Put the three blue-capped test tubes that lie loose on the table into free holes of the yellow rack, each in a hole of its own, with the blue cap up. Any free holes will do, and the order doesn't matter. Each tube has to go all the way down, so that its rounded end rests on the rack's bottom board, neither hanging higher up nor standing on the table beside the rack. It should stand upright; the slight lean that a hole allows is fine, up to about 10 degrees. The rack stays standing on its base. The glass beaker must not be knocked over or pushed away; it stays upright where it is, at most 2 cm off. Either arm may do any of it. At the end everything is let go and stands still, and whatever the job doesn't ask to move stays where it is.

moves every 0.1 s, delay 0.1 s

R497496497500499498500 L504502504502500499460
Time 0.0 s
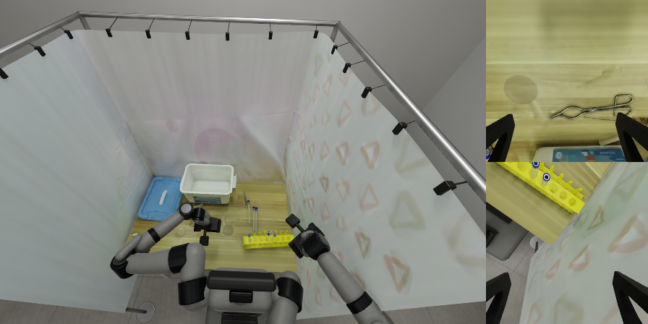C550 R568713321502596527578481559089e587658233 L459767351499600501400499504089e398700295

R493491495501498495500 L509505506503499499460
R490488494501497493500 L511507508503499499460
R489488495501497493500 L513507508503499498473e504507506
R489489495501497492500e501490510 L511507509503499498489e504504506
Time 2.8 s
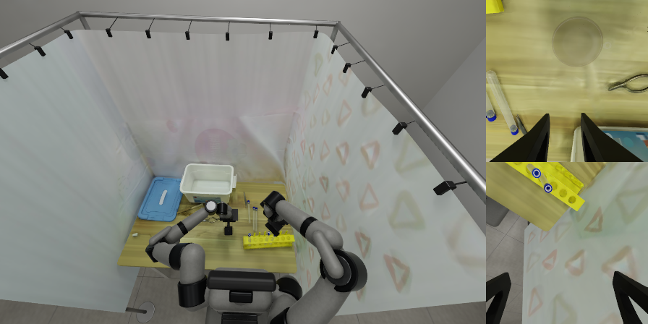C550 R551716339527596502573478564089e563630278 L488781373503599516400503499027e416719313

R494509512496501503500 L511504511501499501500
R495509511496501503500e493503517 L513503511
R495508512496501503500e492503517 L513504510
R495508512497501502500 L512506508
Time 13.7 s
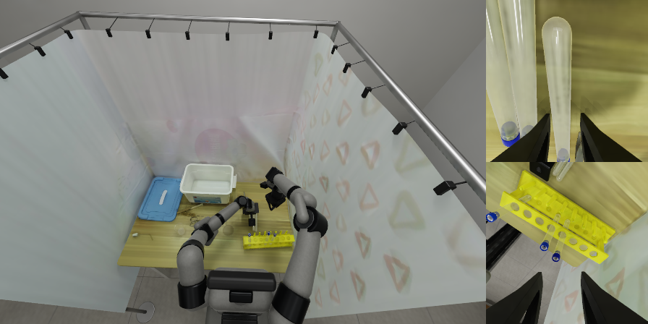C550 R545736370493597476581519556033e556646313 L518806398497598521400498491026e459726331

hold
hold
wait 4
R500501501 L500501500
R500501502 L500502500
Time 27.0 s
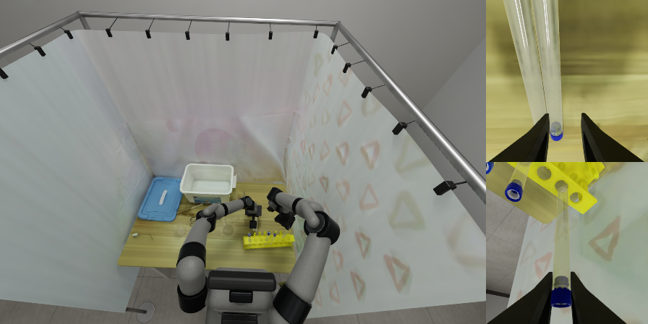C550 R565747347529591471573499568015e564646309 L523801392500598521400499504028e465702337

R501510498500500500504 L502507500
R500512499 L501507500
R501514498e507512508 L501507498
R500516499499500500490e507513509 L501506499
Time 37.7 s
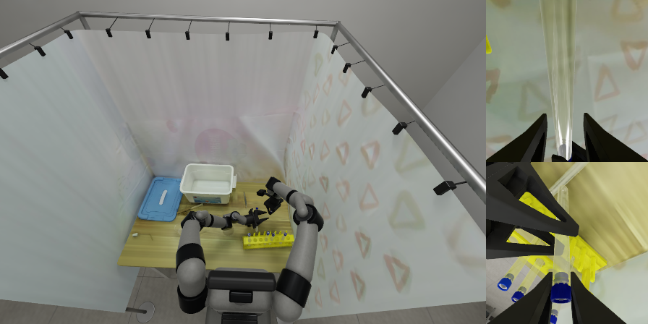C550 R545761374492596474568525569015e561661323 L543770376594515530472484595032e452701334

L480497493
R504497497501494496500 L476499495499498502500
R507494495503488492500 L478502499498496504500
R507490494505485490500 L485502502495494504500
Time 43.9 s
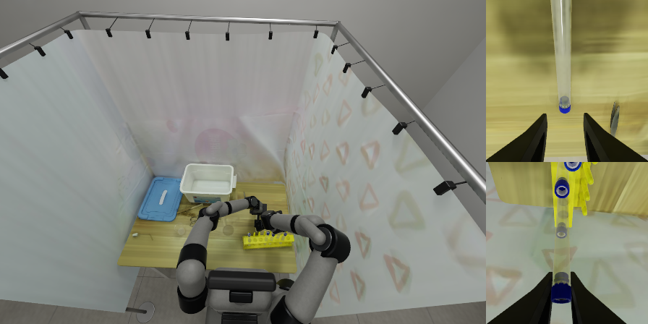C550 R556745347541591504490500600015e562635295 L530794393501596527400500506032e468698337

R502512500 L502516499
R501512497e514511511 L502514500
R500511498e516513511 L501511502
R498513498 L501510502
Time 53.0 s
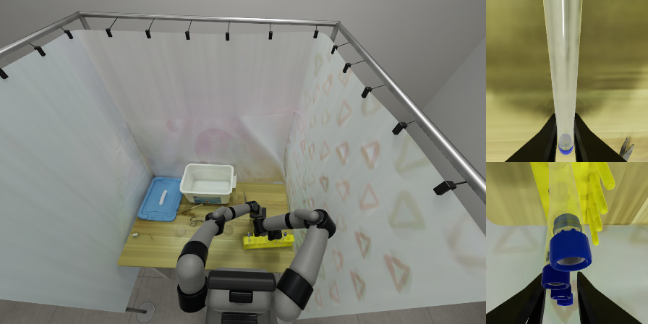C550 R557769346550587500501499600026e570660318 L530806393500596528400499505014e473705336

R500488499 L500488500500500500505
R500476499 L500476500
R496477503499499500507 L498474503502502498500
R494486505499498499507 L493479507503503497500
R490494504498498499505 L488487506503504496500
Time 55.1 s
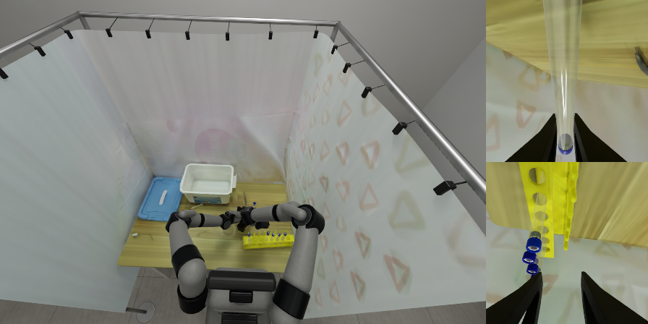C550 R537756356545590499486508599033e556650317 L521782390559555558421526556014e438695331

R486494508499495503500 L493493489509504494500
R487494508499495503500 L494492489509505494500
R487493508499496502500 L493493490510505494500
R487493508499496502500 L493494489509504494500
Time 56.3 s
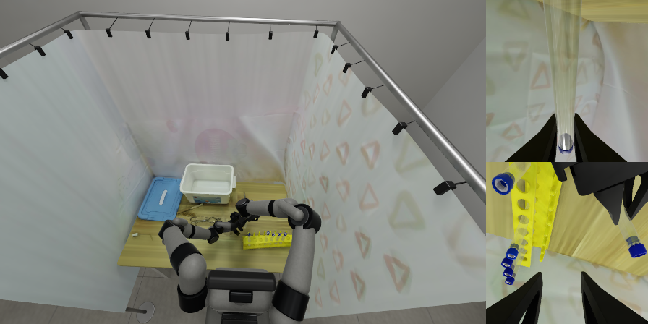C550 R522751364534594501469511595033e553648317 L516771378580514558440518578014e431703325

R487495507499496502500 L493493490507503495500
R487496507499495502500 L493493490506503495500
R486495507498495502500 L493493489506503495500
R491497504499497501500 L494497493503502497500
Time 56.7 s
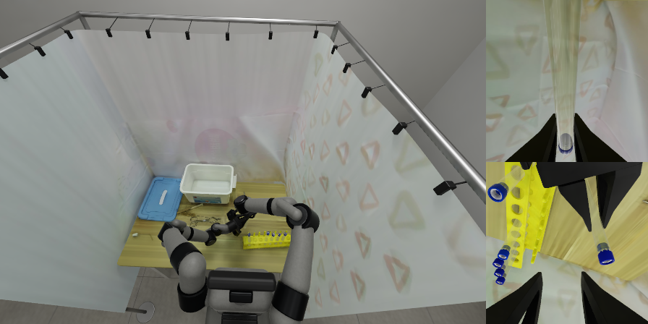C550 R517749367531595501464511593033e551648317 L515768374584502555446515582014e429705324

R493497504499498501500 L495497494502501498500
R493498504499497501500 L495495494503501498500
R492498505499497501500 L495494494504502497500
R494499502 L496498496
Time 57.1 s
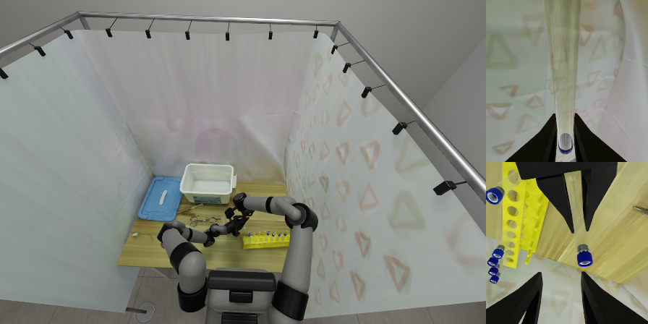C550 R514748369530595501461511591033e550648317 L514765371585496552449513585014e429706324

R495499501 L496499497e504498503
R495499502499498500500 L497497497502500499500e505496503
R494498502 L496496499502500499500
R494499502499498501500 L498492502503500498500
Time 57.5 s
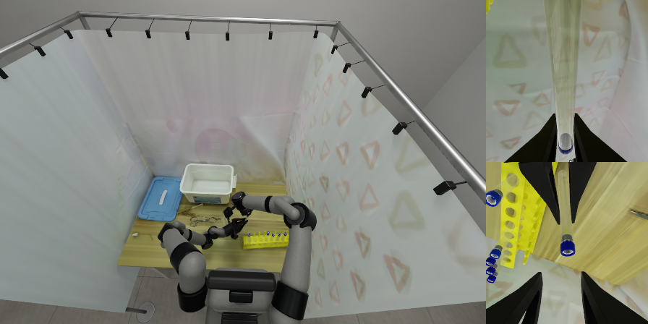C550 R513747370530596501459512591033e549648318 L512767368586495550451513586014e429706324

R494499502 L497493501502500498500
R496499502499498501500 L497494501
R498499501 L498496501
L498497502
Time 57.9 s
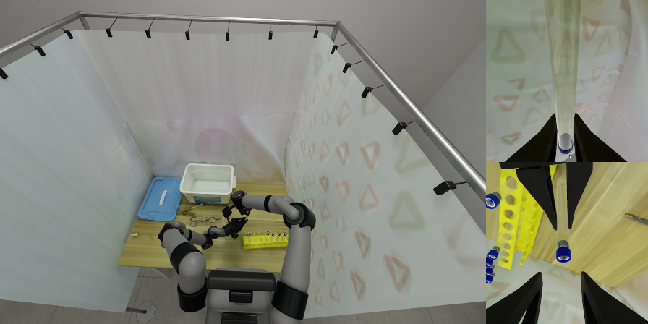C550 R511747370528596501457512590033e549649318 L512765368586493550451513586014e429706324

L498497502
L498497502
L499496502
L499498502
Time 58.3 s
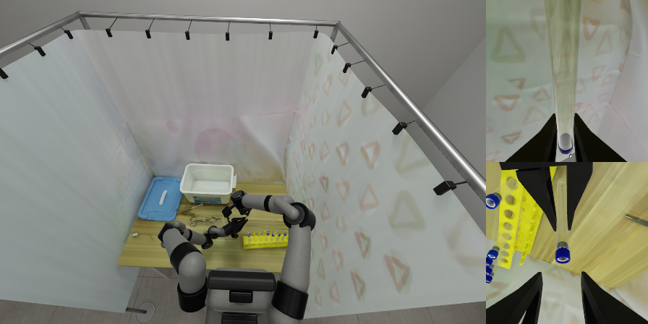C550 R511747370528596500457512589033e549649318 L512765368586492550451513586014e429706324

L499498501
hold
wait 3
R502512500
R504525499
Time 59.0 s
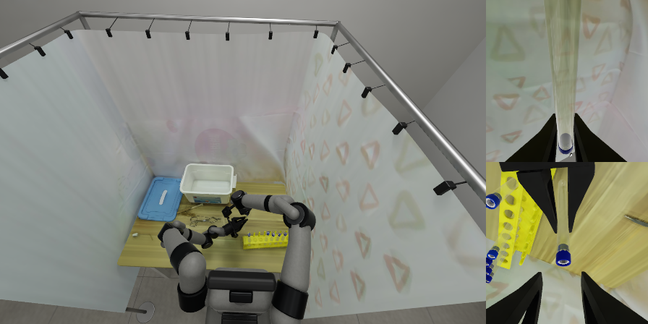C550 R511747370528596500457513589033e549649319 L512764368586492550451512586014e429705324

R505526498
R505522497
R503512501
R503508502
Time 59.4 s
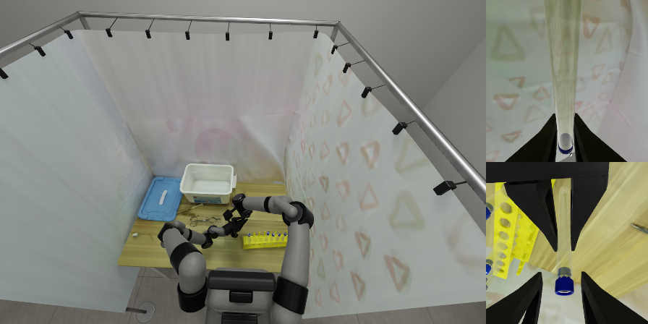C550 R511755370527596499456513589033e550653321 L512764368586492550451512586014e429705324

R503506500
R502504500
R502502501501500499475
R502502501501500499475
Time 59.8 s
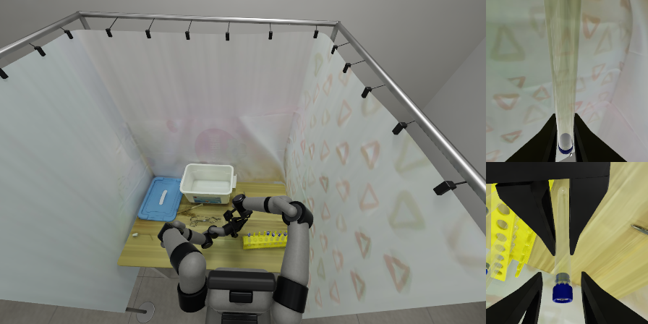C550 R512757370527596499456513589028e550654322 L512764368586492550451512586014e429705324

R502502501501500499487
R503501500501501499495
R503501500500500499494
R503501500500500500494
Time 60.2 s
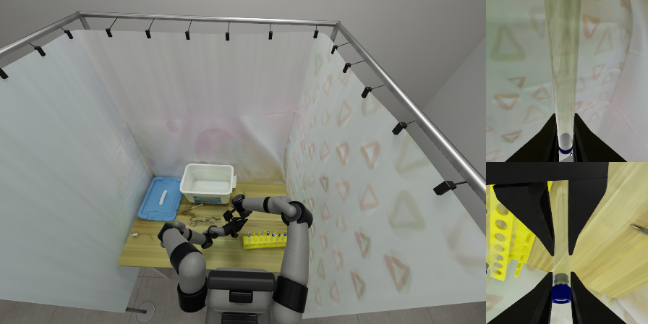C550 R512757370528596500456513589015e549654322 L512764368586492550451512586014e429705324

R503501500500500500504 L500500500501500499519
R502501500 L500500500501500499519
R501501500500500499490 L500502499500500500513
R498499500 L500502499
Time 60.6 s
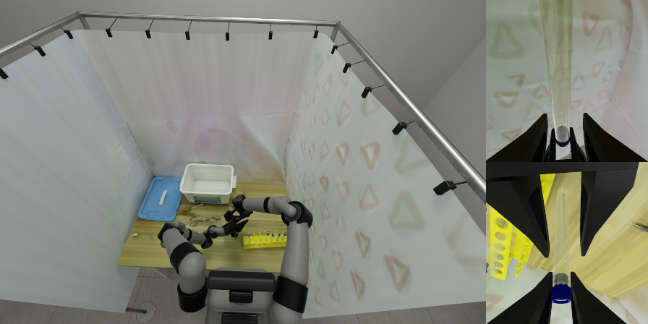C550 R513757370529596500456513589015e549654322 L512763369586491550451512586031e429705324

R499499501500500500504 L501501499
hold
hold
L491502494
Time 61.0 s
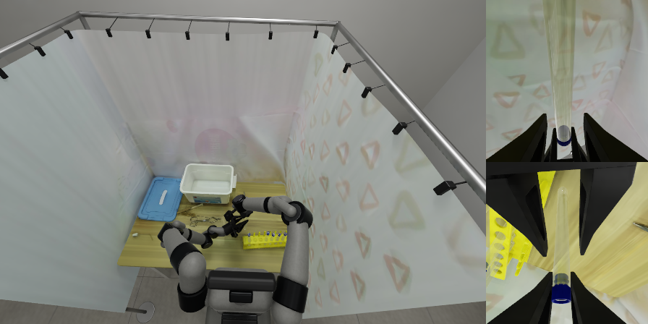C550 R513757370529596500456513589015e549654322 L512763368586491550451512586032e429705324

L481503488
R503496499502500500500 L482503491
R507492497504501500500 L489504494
R508489495504501500500 L495501498500500501500
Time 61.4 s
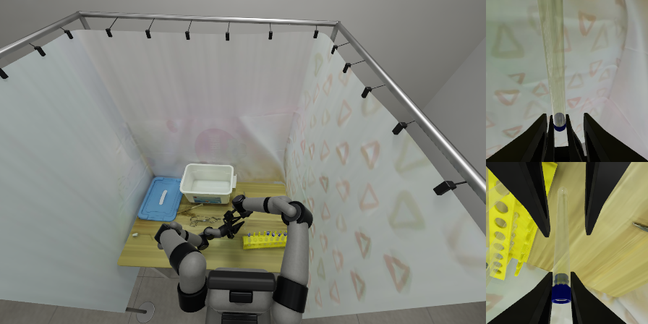C550 R513757369529596501456512589015e549654322 L506764367586491551450511586032e427705322

R511487497505503500500 L496501498
R510488495504503499500 L495502498
R509489493504503499500 L494502499500499501500
R507489493504503498500 L494501500
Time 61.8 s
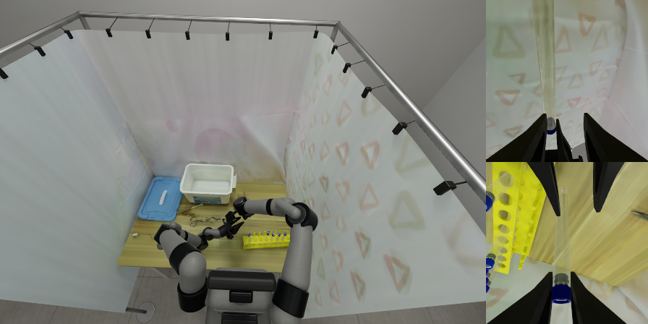C550 R515752368530595506458507590015e551650318 L505765366586491551450511586032e426705322

R508489492503504498500 L494502500
R507489492503504498500 L494502501501499501500
R508489491503504498500 L493502502
R507490490503504498500 L493502501
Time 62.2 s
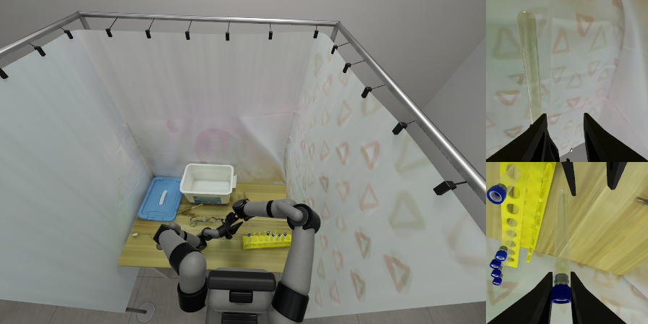C550 R518749365533594509462504592015e552647316 L504765366586492551450510586032e426704322

R507491490503504498500 L493503501500499501500
R507492489502504498500 L493503500
R507493489502504498500 L493503501500499502500
R507493488502504498500 L493503500
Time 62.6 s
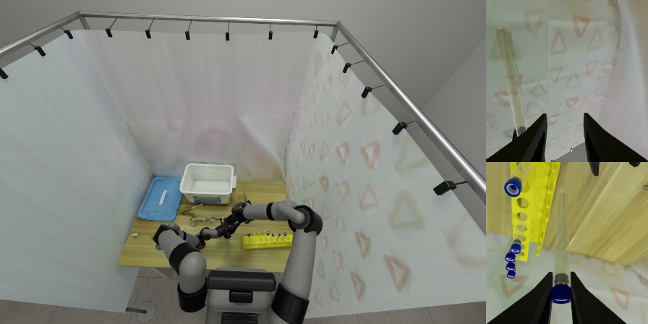C550 R520746361536593510467502594015e552644313 L502766367585493552448508585032e425704321

R507494488501503498500 L493503500
R507494487501503498500 L493503500500499502500
R506494487501503498500 L493502501
R505495486501503498500 L493502500500499502500
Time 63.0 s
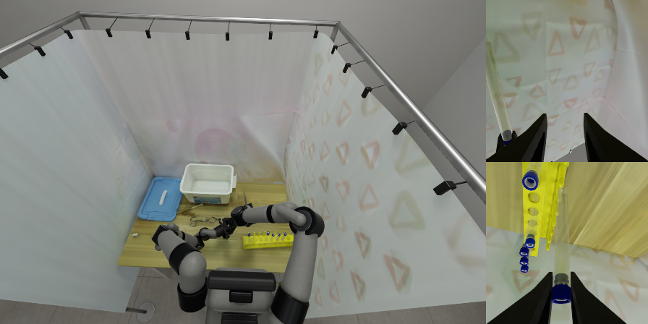C550 R522744356539591510471502596015e552642311 L500767367585494553448508585032e425704321

R505496487501503499500 L493502501
R505497486501503499490 L493502501
R505496486501503499504 L493502501501499502500
R503497486 L493502501
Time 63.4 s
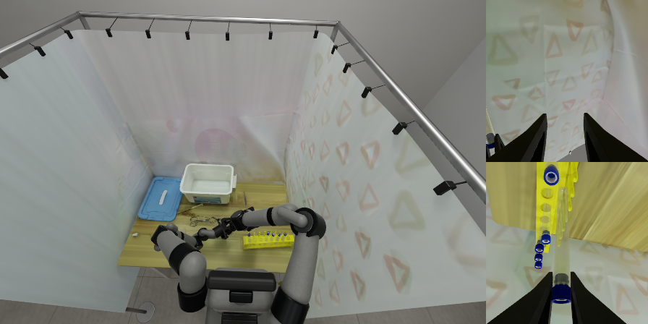C550 R524743351542590509474502597015e552641310 L498768367584495554447507584032e424704320

R502497487501502500500 L493502501
R501498492 L495501501
R500500493500501501490 L496500501
R501502492 L496500501500499501500
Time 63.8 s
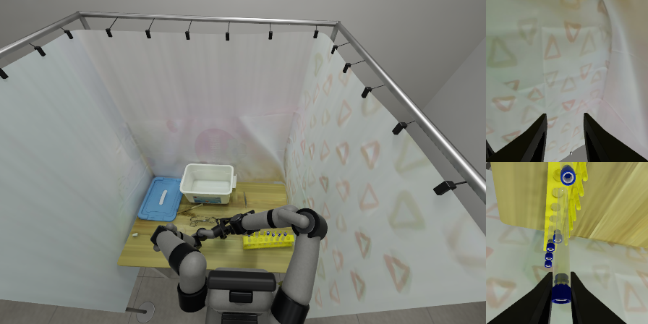C550 R525742347543590510476501597015e553641309 L496768368584496554446505584032e424704320

R501502491500502501504 L495501502
R500501494 L496501501
R500503496 L497501501
R500504497 L496501501
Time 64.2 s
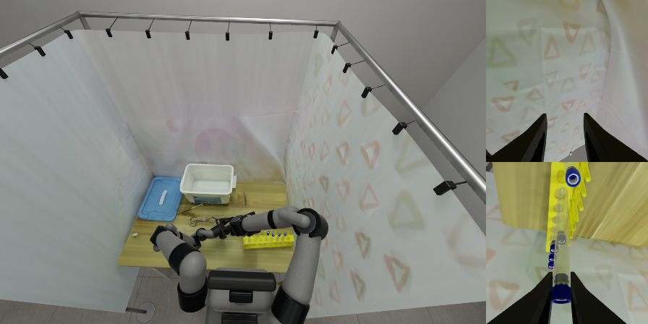C550 R525743345543590510477500597015e554641310 L495768368584496554446505584032e423704320

R500506497 L495501501
R500506498500500500490 L495501501
R500505498500500500504 L496501501
R500503497 L497500502
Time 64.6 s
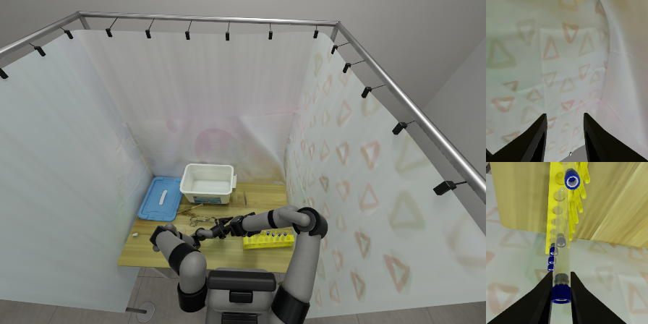C550 R525744345542590511477499597015e554642311 L494769368584497554446505584032e423703320

R500501497e497498498 L497500502
R501500498 L498500501
R501500499499500500490
hold
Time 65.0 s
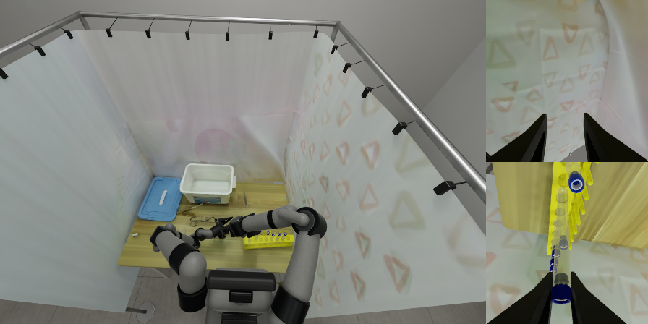C550 R525745344542590510478500597015e554643311 L494769368584497555446505584032e423703320

R501500500500501500504
hold
hold
hold
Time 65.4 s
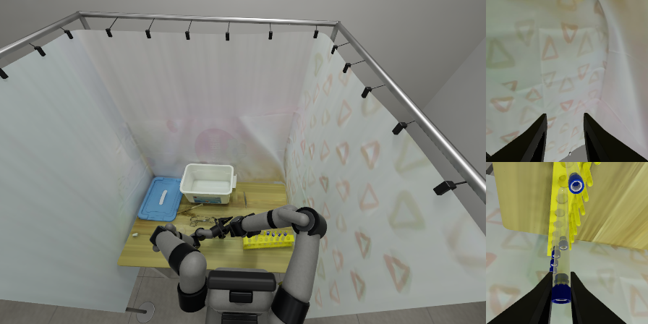C550 R525745344542590510478500597015e554642311 L494769368584497555445505584032e423703320

hold
R501503500499500502490
R502507501499500504490
R502508501499500503504
R501509499
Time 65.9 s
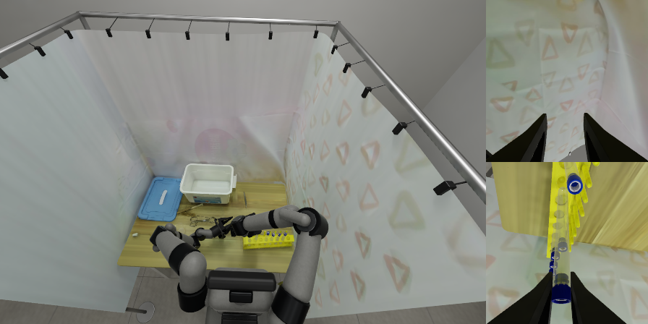C550 R525746345540591509478500598015e555643311 L494769368584497555445505584032e423703320

R498509499
R499508500
R499509500
R499509500
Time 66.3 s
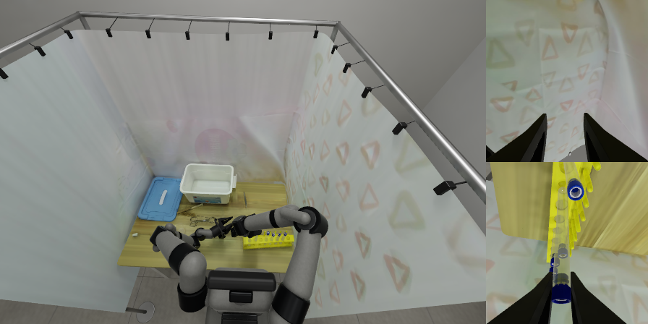C550 R525749345539592509478500598015e556645313 L494769368584497555445505584032e423703320

R499511499500500500490
R499512499500500500504
R500515498
R500517498
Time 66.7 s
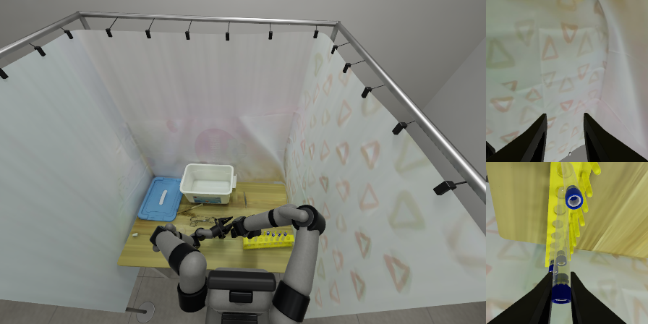C550 R525752345539592509478499598015e556648316 L494769368584497555445505584032e423703320

R500520498499500500490
R499522498
R499521498499499500504
R499518497
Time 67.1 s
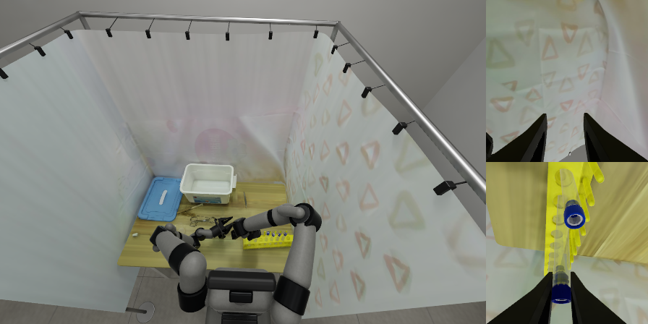C550 R525760345539592509478500598015e555654320 L494769368584497555445505584032e423703320

R499514498
R499510499500500500490e494505504
R499509499e493503503
R499508499500500500504
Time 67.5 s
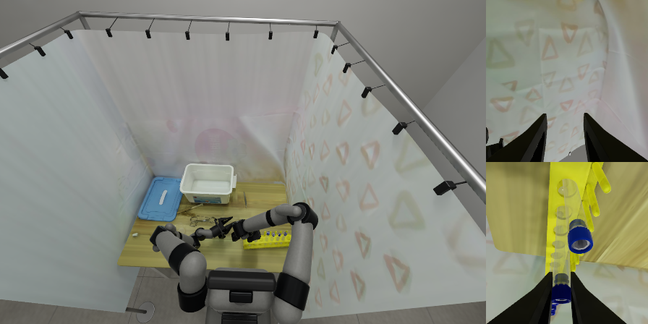C550 R526765345539592508478501598015e555658323 L494769368584497555445505584032e423703320

R498507500
R499508499
R498509498499499501490
R498508498
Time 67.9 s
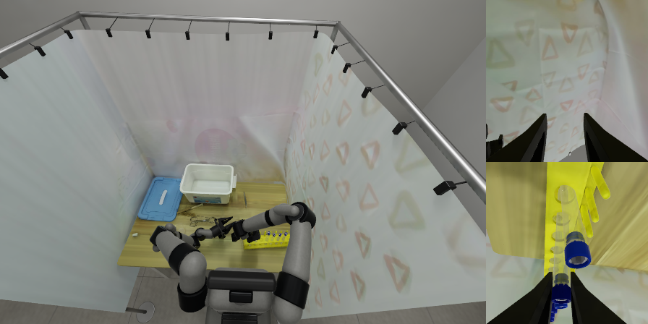C550 R526767345539592509478500598015e554659324 L494769368584497555445505584032e423703320

R499505499500500500504
R499502499e495500501
R498501499e496498500
R499501499500499500490
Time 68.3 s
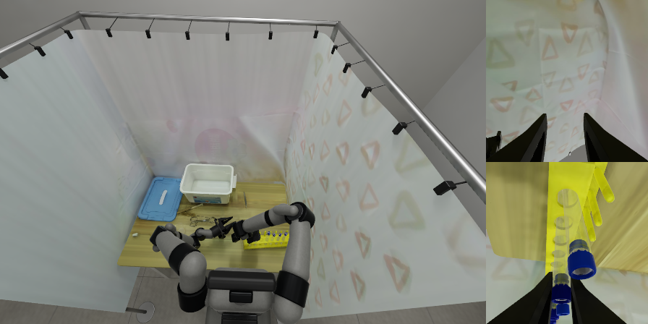C550 R526769344539592508479501598015e553660325 L494769368584497555445505584032e423703320

R498500501
R498500500500499500504
hold
hold
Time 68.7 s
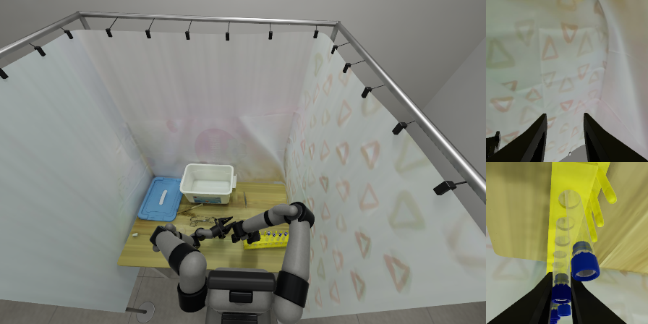C550 R526769344539592508478501598015e553660325 L494769368584497555445505584032e423703320

R500500500500500500490
hold
R500500500500500500504
R500500500500500500514
